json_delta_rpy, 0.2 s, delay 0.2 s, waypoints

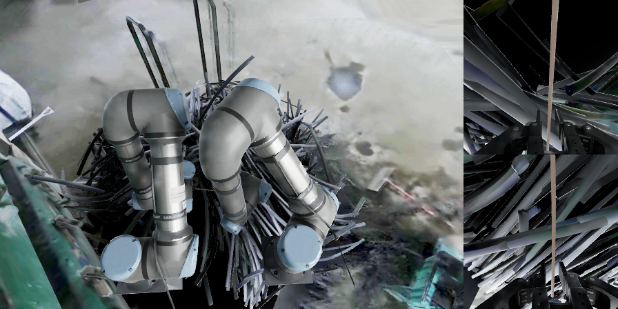R 309 -150 41, 7 -27 -96, 96 -24 13, 22. L 380 232 49, 19 42 -88, -98 15 -14, 22. Camera -129 -45 1164, 52 -3 -86, -5 -100 1

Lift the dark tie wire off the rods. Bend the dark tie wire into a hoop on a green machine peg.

{"right": {"position": {"x": 0.5, "y": -0.4, "z": -1.8}, "rotation": {"roll": -0.1, "pitch": -0.7, "yaw": -0.6}, "grip": 0.00}, "left": {"position": {"x": 0.2, "y": 0.3, "z": -1.9}, "rotation": {"roll": 0.0, "pitch": 0.1, "yaw": 0.4}, "grip": 0.00}}
